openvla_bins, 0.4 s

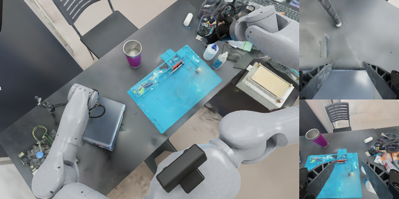R 253 -281 783, -39 -21 90, 80 -56 22, 63. L -302 35 961, -17 20 97, 32 -91 24, 78. Camera 953, 0 -26 -97

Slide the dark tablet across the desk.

128 128 128 128 128 128 197 159 136 126 127 139 153 240
